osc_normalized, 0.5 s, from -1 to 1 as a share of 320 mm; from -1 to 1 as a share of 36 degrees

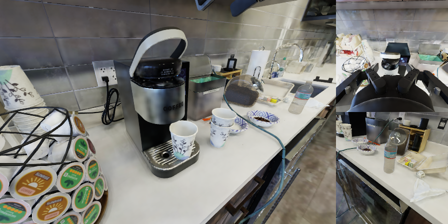R 510 406 444, 88 8 -47, 9 -100 0, 85. Camera 343 615 397, 73 -49 -47, -56 -83 0

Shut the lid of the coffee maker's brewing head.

done
